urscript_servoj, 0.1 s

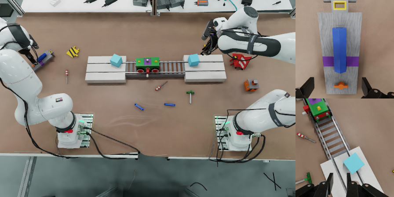R joints 39 -22 -14 -151 11 143 -49, 406 -302 262, 12 28 -95, 91 -41 -1, 29. L joints 21 29 17 -117 -5 145 87, 473 891 61, -5 7 -100, -77 -64 -1, 87. Camera -248 14 1157, 36 2 -93, 1 -100 -2
servoj([0.6760, -0.3862, -0.2515, -2.6278, 0.1836, 2.4931, -0.8485]) # right
rq_move(171) # right
servoj([0.3580, 0.5146, 0.2892, -2.0437, -0.0798, 2.5309, 1.5235]) # left
rq_move(1) # left

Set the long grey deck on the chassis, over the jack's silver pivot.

servoj([0.6779, -0.3831, -0.2526, -2.6247, 0.1851, 2.4942, -0.8531]) # right
rq_move(173) # right
servoj([0.3580, 0.5108, 0.2892, -2.0494, -0.0803, 2.5287, 1.5228]) # left
